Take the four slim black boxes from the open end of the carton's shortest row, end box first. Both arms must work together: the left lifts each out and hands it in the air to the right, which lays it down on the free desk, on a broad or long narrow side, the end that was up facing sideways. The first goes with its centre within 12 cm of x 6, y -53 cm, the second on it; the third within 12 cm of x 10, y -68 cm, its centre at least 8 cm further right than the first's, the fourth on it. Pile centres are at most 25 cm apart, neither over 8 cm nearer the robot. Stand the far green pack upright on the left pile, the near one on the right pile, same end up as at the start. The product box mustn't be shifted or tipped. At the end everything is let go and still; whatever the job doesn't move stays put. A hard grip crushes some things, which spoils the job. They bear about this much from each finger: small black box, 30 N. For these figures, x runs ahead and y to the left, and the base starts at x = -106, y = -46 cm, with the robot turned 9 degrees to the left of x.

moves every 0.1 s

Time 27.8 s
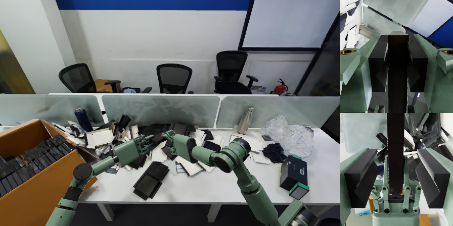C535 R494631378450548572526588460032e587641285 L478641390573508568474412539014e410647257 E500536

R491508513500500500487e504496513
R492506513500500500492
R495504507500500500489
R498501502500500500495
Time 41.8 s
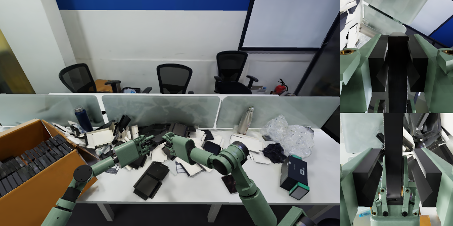C535 R493633379450547573525588460024e584642281 L478641389573508567475411539014e403647257 E500536

R493505510500500500488e507495519
R499501505
R499500501500500500492
R499500501500500500495
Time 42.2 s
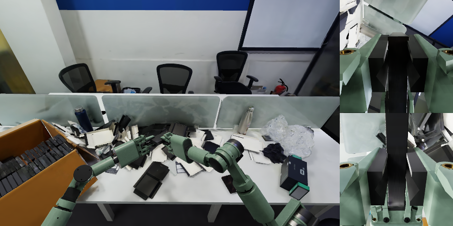C535 R491633381450547573525588461014e586641285 L478641389573508567475411538014e403647257 E500536

Re505497508
Re505498508
hold
R500500500500500500507
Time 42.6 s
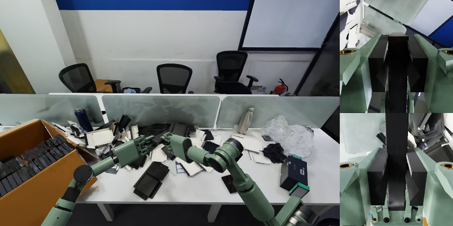C535 R491633381450547573525589461014e587641286 L478641390573508568475411539014e403647257 E500536

L499500499500500500522
L499499498500500500522
R506499504 L491498491500500500517
R512500508 L483498485e464500488
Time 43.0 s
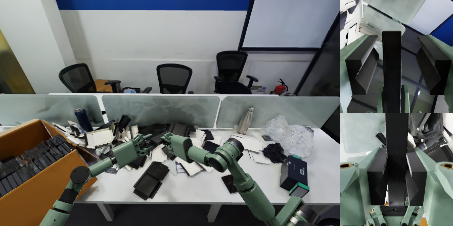C535 R492634381450547573526588461014e589641287 L476640387573508568474411538035e400647255 E500536

R516501508e517498510 L478499484499500501500e455499489
R519502507499501500500e518498508 L475499485498500503500
R524505499499502499500 L461493489495500508500
R528509491499503499500 L449490493493501513500e457495511
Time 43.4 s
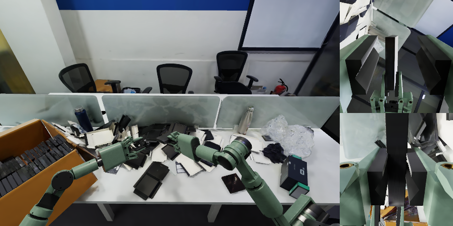C535 R501635382452547573525588460014e596641287 L462639382573518566481413545035e385646254 E500536

R532513487499504499500 L441489496492501516500e446491524
R533513485498505500500 L436488497492501517500
R535514484498505500500e516509469 L436485497492501517500
R535514484498504499500e517508467 L436484497492501517500
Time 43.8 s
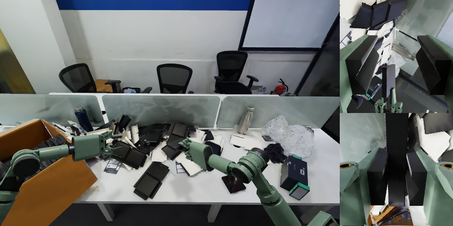C535 R515641376457550575523587456014e604645276 L435634380566543561502417556035e361640267 E500536

R535514483498504499500 L436484497492501516500
R535513484499505499500 L435484496491501516500
R535514484498505499500 L435486495491501516500
R535514484498504499500 L435488495491502516500
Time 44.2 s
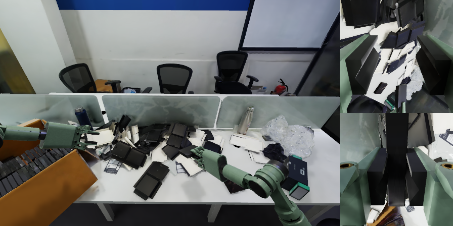C535 R530646369463552577522585453014e612646264 L408628378555565553522428566035e338624281 E500536

R535514483499504499500e518501463 L434491494491501516500
R534513483499505500500e515499461 L435493493491501515500
R534514483498505500500 L434496492492501515500
R534515483498504499500 L436498491492501515500
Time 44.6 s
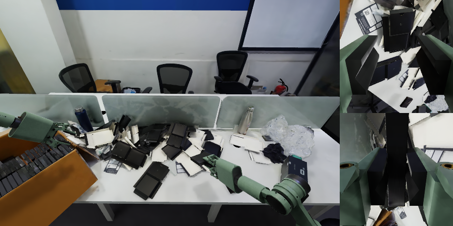C535 R544652362468554578519584450014e620646249 L380626375538582542538444574035e322606286 E500536

R535513483498504499500 L435501490491501514500e478468502
R535513483498504499500e515492462 L435503490492500514500e482472499
R534513484498504499500e496493447 L437506489492500513500
R534514482498505500500 L436508487492501513500
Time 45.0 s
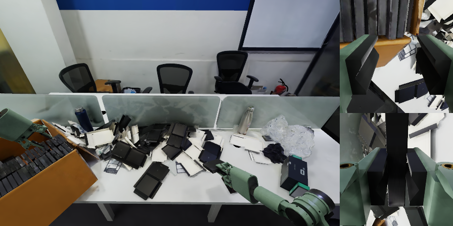C535 R559657355474556579518583447014e624642232 L352628371521592532548462579035e314594285 E500536

R533515482498506501500 L436510487492501513500
R534515482498505501500 L435511487492500513500
R529514487498503500500e502487469 L437511487493500513500
R525515492498503500500e505489479 L436511486492500513500
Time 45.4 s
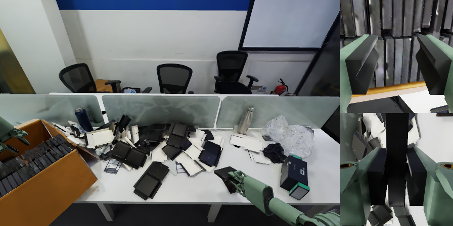C535 R572663349478558579515582444014e621637214 L325633366503598521555481581035e309585282 E500536

R520515497 L436511486492500513500
R518516499 L436510487492500513500
R516516501 L452515492494500509500e499497499
R515517503e508495496 L465519497496500506500e502505500
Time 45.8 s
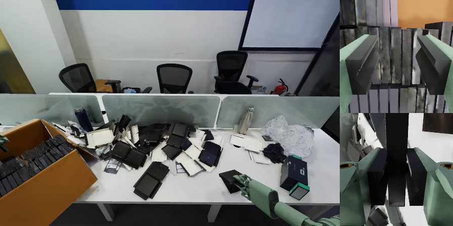C535 R580670349479558579515581444014e627634211 L301638362486598511557498582035e307581281 E500536

R513515503e505496497 L479524502498500502500
R511513503 L487526505
R506507502 L495516503
L499504500
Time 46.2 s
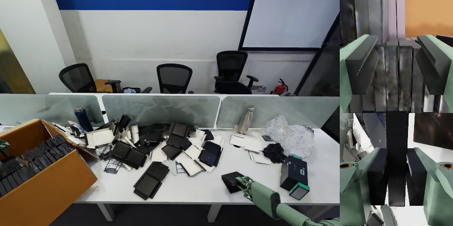C535 R584675350479558579514581443014e629633211 L297647363486598510557500582035e308584281 E500536

hold
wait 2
R505507505
R510514511
R513518515 L497509503500501501500
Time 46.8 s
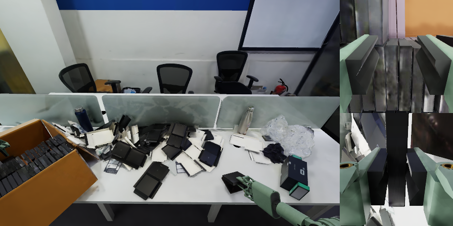C535 R586678352480558579514581443014e631633212 L297647363486598510557500582035e308584281 E500536

R514519517 L493517506
R511517513 L494516504
R508515509 L496512504
R504513504 L497510503
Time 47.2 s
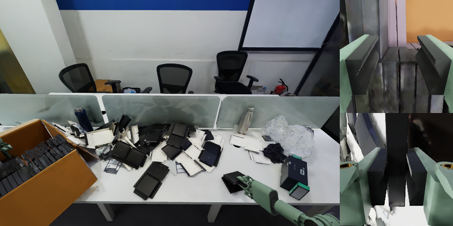C535 R591686358480558579514581443014e636634217 L294653365485598510558500582035e309586282 E500536

R501512501 L497509502
R500507500 L499504501
hold
hold
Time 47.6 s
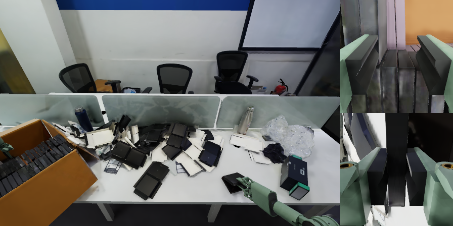C535 R591689358480558579514581443014e636634218 L294654366485598511558500582035e310587282 E500536

hold
hold
R500505499501500500514 L499500501
R500510498501500500507 L497500502
R501512497500500500514 L494500504
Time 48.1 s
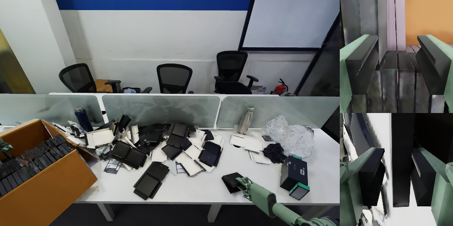C535 R591691358479557579514582445023e636634217 L293654367485598510557500582035e310587283 E500536

R501511497500500500508 L493500506
R502509493500500500512 L492500507
R503506489500500500508 L491500507
R504503485499500500505 L491500507
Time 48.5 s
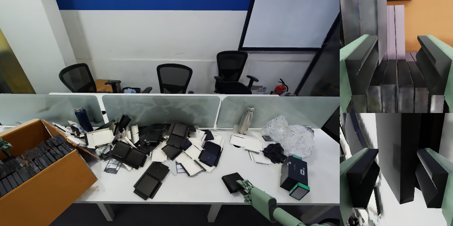C535 R592694354479557579514582444033e637632215 L289654369485598510557500582035e311586286 E500536

R505500483 L491500506
R505490483 L489493505
R504481484 L488487504
R504476486500500500507 L477491505
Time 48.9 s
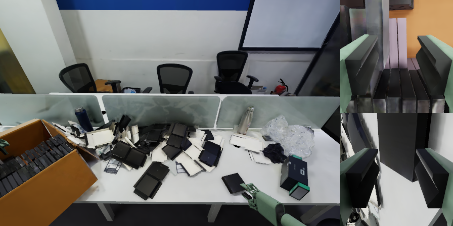C535 R593689348479557579514582444034e639628208 L284652371485598510558500582035e311584289 E500536

R504473487500500500507 L466496508
R502485493500500500505 L468498508
R501496498 L471498508
L484498505
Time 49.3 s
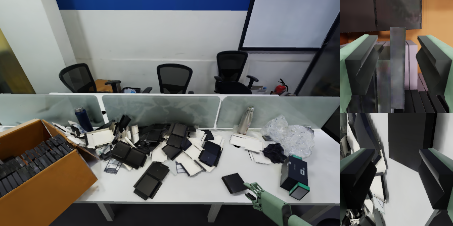C535 R594683345479557579514582445039e640625205 L271652374485598510558501582035e312580295 E500536

L497498502
hold
hold
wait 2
L500508501500501499495
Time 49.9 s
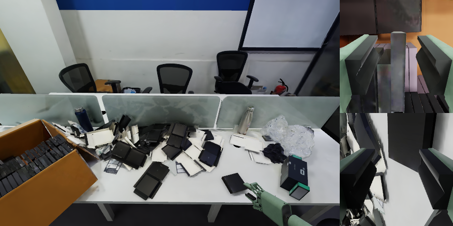C535 R594683345479557579514582444039e640625205 L270652374485598510558500582035e313580295 E500536

L499517502500501499495
L500520501500500499486
L501519500500500500490
L500512500500500500488
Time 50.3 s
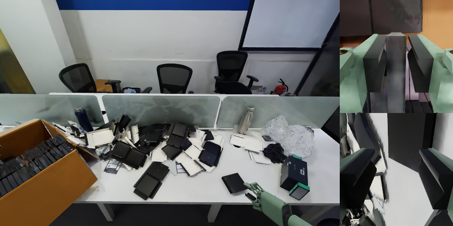C535 R594683345479557579514582444039e640625205 L270659375486598511558500581019e314582296 E500536

L500504500500500500495
L500501500500500500492
L500501500500500500495
hold
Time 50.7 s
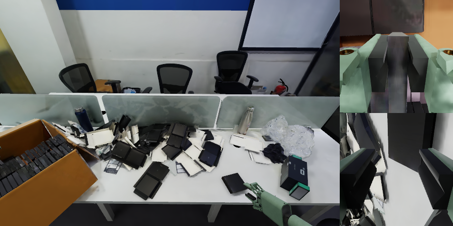C535 R594683345479557579514582444039e640625205 L270660374486598510558500581014e314583296 E500536

hold
L500500500500500500506
hold
R495496501 L500489501
R489492503500499500500 L501479501
R481488506501498501500 L500462501
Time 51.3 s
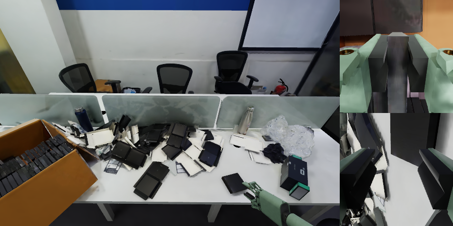C535 R591681346478557579514582444039e638627206 L270654374486598510558500581014e313580296 E500536

R477485507501497501500 L500450500
R473482508501497500500 L501439501
R471480509501497500500 L503435501
R469479510501497501500 L524446504504500495500
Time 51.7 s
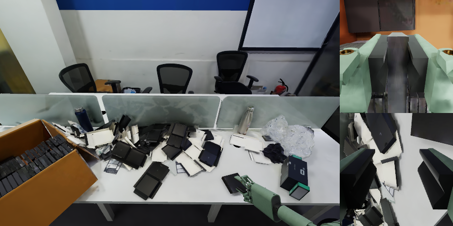C535 R580674349475556579516583446039e632632211 L273630375487599511558498582014e311572298 E500536

R468478510502496501500e474515512 L545458506507499490500
R469479509502496501500e472514512 L558479505507499488500
R469480509501497501500 L564495504507500487500e500525488
R469479510501497501500 L567500503508500487500e503533488
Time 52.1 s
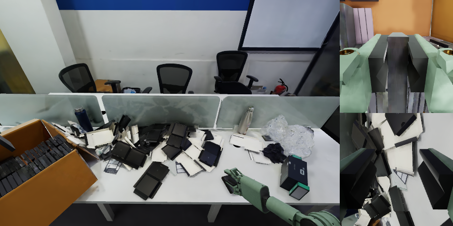C535 R567665353470554578518584449039e622638217 L298621378505597523554478581014e310576294 E500536

R468478510501497501500 L568500503508499486500
R468478510501497500500 L568500503508500486500
R469479510501497500500 L566500503508500487500
R468478510502496501500 L567500503508500486500
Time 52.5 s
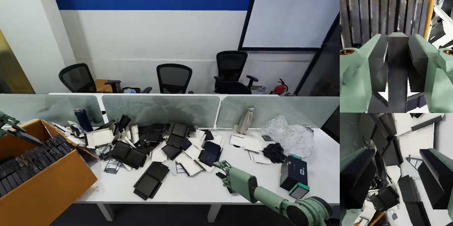C535 R554657358466553577520585451039e611643226 L327621379524591534547458578014e314591290 E500536

R469479509502496501500e470507519 L567500504508500486500
R468479509501497501500e467507521 L568501505508499486500
R468478510501497501500 L568502504507499487500
R469478510502496500505 L568503504507500487500
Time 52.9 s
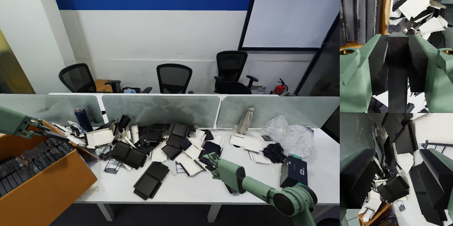C535 R541648362461551577522586453039e600646236 L357621381541579545535441572014e323607288 E500536

R468478509501496501505 L568504505508500487500e535543497
R468478509501497501505 L567506505508499487500e540544495
R468477510502497501500 L568507504507499487500
R468478510502497501500e489501536 L568508504507499488500
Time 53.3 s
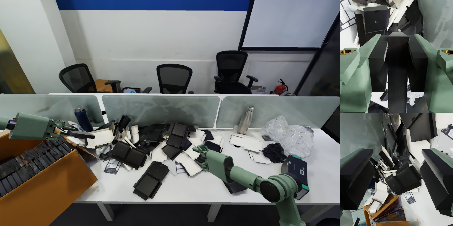C535 R527639365457549575522587456042e590647247 L385623383554564554522427565014e340624285 E500536

R468479510501496500500e493500541 L568510504507499488500
R469479509501496499500 L566512504507500488500
R469477510502497501500 L567513504506500489500
R470479509502497501500e491495535 L566514504506499489500
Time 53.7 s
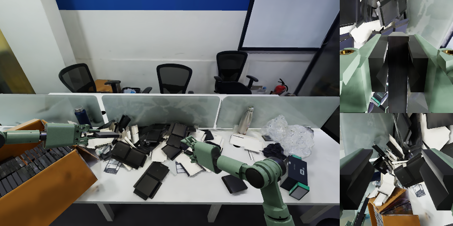C535 R514631369453548574524588458042e584646260 L414628385563548560508418557014e362638278 E500536

R472480508501497501500e496494539 L565514504506499489500
R475486507501497500500 L567514504506499488500
R478493505 L566514504506499488500
R480498503e500497516 L565514504506499489500
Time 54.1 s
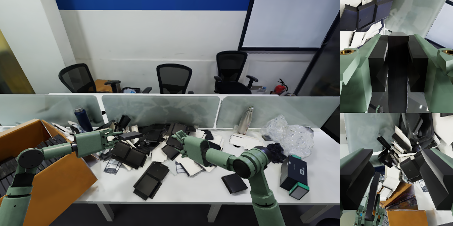C535 R503627372450548572525588459042e581644271 L442633387569530565493413548014e386646266 E500536

R481502501e506498517 L565514504506499489500e535504474
R483504501 L565513504505499489500e524501477
R485503501 L565514502505500489500
R491501500e506498511 L554511502505500490500
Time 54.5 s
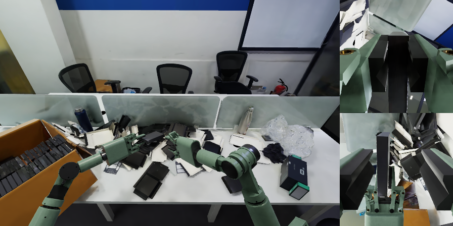C535 R497628372450548572525588459042e581643275 L470639389572513568479411540014e400647258 E500536

R497500500e513498516 L542508502503499492500
L521504501501500496500e494500500
L506500500e484500503
hold
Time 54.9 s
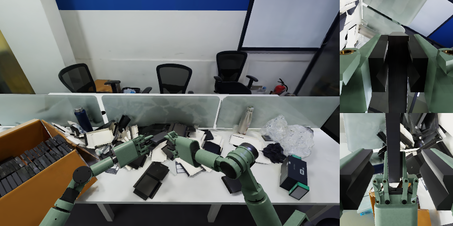C535 R496628372450547573525588460042e584643278 L477641390573508568474411538014e401647257 E500536

hold
hold
hold
R493504509501500500491
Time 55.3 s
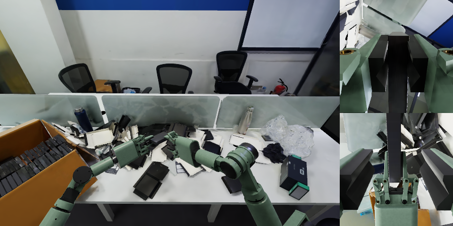C535 R496629373450547573525588460042e584643279 L477641390573508568474411538014e401647257 E500536

R486508518501500500491
R485509520500500500481e501494520
R486509518500500500489e504493522
R493505510500499499488
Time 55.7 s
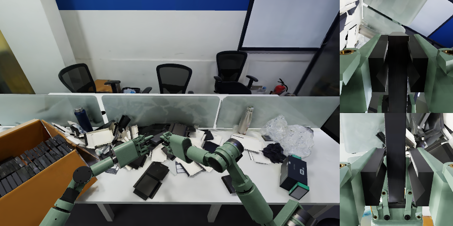C535 R490633380450547573525588460020e584641284 L477641390573508568474411538014e401647257 E500536

R498502503500499499495
R499500501500500500492
R499500501500500500495
Re507498508
